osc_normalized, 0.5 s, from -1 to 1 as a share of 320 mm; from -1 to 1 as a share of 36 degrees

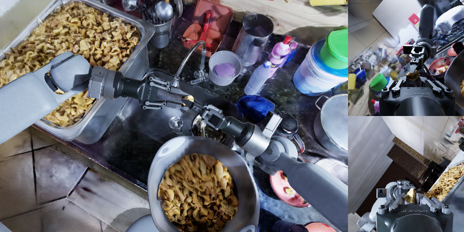R 477 180 390, 0 98 21, 60 17 -78, 26. L 479 182 385, 36 -90 -25, -75 -13 -64, 29. Camera 219 84 926, 35 17 -92, 47 -88 1

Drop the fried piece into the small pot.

[-0.001, -0.001, -0.002, 0.000, 0.000, 0.000, 0.56, 0.001, 0.002, -0.001, 0.000, 0.000, 0.000, 0.01]
